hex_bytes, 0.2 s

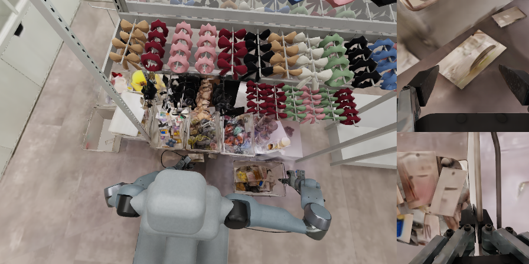R 629 1392 128, -17 96 22, 98 19 -6, 3. L -29 1470 296, 47 73 50, 73 -1 -68, 83. Camera 1412, 2 94 34, 100 -2 0

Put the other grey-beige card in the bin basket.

800800800800800800FFF9279AE937818809809155
